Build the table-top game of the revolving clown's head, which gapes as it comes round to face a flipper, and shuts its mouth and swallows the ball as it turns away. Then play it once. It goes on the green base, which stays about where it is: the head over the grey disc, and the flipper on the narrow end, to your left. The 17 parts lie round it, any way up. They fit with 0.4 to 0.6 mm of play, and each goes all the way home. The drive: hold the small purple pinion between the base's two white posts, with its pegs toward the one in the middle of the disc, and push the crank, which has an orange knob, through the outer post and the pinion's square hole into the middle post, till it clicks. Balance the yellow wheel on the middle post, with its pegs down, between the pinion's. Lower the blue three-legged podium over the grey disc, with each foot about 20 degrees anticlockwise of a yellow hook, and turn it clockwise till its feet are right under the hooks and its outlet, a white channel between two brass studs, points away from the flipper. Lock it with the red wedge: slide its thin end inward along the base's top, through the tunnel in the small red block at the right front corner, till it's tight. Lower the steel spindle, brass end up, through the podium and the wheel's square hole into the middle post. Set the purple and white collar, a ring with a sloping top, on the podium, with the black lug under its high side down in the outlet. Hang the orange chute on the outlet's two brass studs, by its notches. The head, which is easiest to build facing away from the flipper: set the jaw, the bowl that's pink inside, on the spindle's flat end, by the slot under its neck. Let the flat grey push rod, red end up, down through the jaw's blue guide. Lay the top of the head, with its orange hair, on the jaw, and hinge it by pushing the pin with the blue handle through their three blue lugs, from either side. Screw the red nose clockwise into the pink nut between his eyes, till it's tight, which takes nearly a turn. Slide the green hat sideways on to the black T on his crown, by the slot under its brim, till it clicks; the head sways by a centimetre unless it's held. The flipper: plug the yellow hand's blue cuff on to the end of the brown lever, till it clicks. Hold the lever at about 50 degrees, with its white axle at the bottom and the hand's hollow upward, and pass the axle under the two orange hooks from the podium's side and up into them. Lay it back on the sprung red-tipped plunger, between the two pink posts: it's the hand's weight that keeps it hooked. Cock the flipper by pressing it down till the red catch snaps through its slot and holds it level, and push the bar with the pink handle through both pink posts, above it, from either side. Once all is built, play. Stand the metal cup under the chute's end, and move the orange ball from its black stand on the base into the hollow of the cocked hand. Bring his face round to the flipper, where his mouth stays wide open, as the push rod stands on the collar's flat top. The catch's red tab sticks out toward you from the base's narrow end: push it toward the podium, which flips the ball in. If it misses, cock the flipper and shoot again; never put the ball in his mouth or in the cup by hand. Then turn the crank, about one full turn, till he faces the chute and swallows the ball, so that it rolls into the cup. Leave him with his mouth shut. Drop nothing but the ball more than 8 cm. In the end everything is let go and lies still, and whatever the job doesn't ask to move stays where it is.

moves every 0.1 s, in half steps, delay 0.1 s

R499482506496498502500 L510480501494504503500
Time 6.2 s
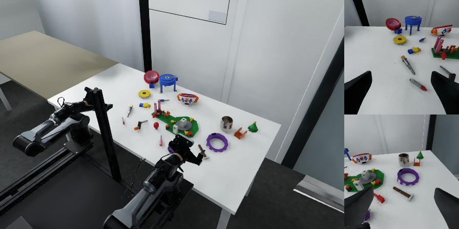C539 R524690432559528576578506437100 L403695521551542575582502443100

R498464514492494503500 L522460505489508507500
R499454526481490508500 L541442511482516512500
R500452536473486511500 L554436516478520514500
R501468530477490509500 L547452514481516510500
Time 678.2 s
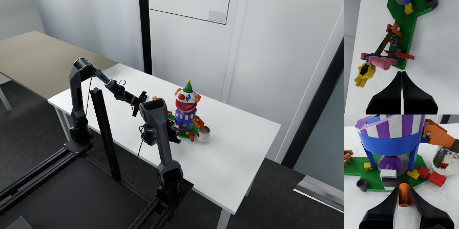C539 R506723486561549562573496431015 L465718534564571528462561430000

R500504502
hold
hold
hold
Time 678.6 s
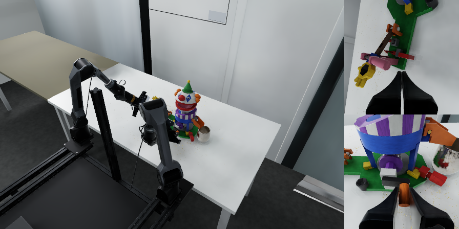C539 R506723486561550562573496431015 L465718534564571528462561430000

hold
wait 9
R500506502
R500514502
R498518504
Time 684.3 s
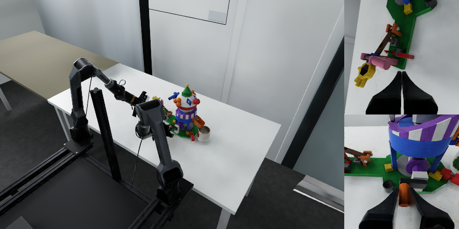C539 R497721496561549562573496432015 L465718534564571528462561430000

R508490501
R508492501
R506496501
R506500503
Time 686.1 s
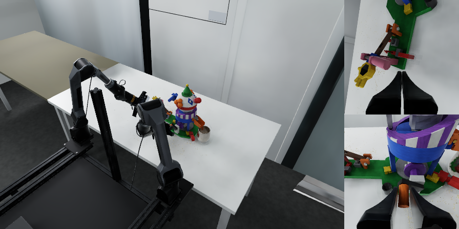C539 R499719496561550561573496431026 L465718534564571528462561430000

R492502501
R490502499
R490504499
R474490481
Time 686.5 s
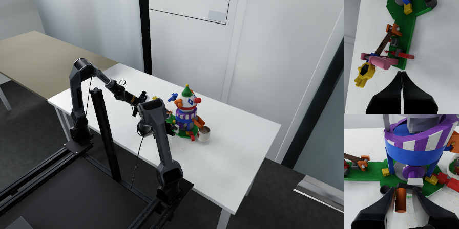C539 R500719496561550561573496431026 L465718534564571528462561430000

R460478465
R449454454502498502500
R451440450502500504500
R451422470508498515500
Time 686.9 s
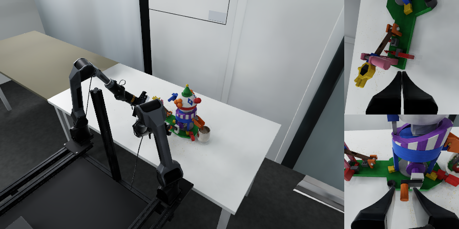C539 R491712491559550564574499433026 L465718534564571528462561430000

R451408492515494524500
R456406513523490531500
R459408527524488535500
R469416541524484539500
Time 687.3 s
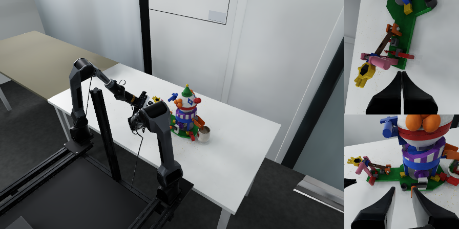C539 R484696492549549572575517436026 L465718534564571528462561430000

R480420552524482539500
R497420562524480537500
R506416565524478535500
R523408563524474533500
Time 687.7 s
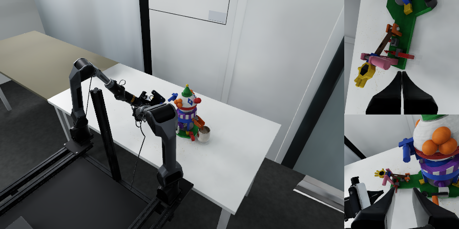C539 R484683501533548582574541447026 L465718534564571528462561430000

R535402560525470531500
R549406544519468524500
R557412529514468520500
R560432505507470513500
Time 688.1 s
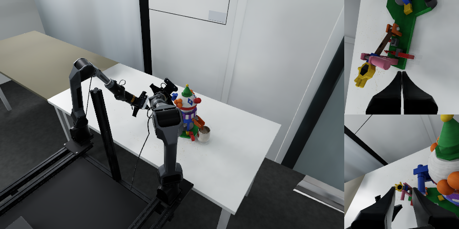C539 R494668510514541590572558462026 L465718534564571528462561430000

R560446489499472508500
R546464483498476504500
R546482471490482503500
R551492462484486500500
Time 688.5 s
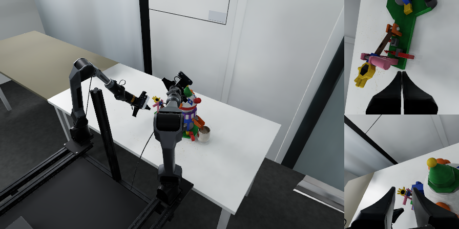C539 R505661509502541591574560471026 L465718534564571528462561430000

R555496456482488502500
R554508450477492503500
R553518446475494503500
R551524444475496505500
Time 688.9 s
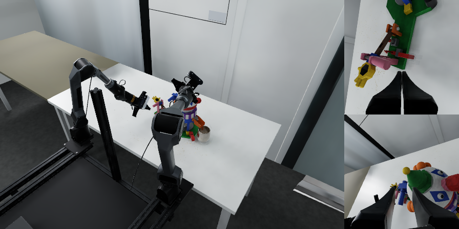C539 R516662501499551586575557467026 L465718534564571528462561430000

R549530441473498505500
R545534441473500507500
R545538441473500509500
R541548444473502511500
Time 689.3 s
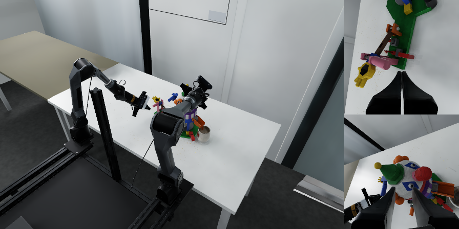C539 R526668491499564577574553458026 L465718534564571528462561430000

R538556450470504513500
R536566454470506515500
R528574465472506517500
R521572476476506517500
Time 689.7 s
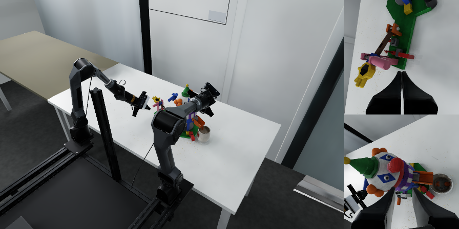C539 R533676484498574567570549448026 L465718534564571528462561430000

R512568483480504516500
R508562487482504514500
R503550488486502513500
R499542490489502511500
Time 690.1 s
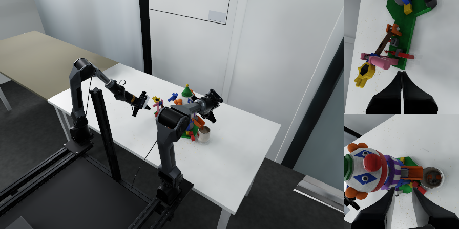C539 R536685482496579561566548442026 L465718534564571528462561430000

R499536492491502509500
R497534494491502509500
R498532496493502507500
R498530496493502507500
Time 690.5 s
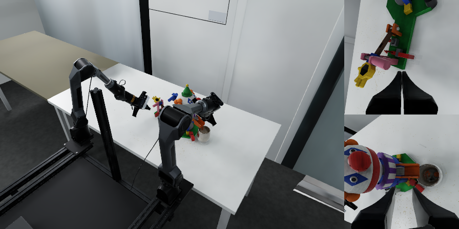C539 R536689482494581558564548440026 L465718534564571528462561430000

R498530496493502507500
R498530496493502507500
R498522496495502505500
R498518496495502505500
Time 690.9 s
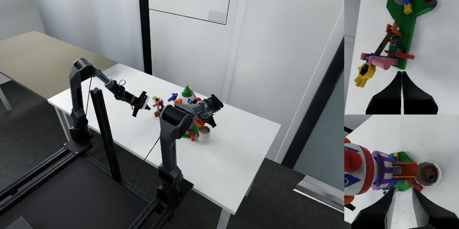C539 R536692481493582557563547439026 L465718534564571528462561430000

R498512496
R498512496
R496510496
R496510498
R496508498
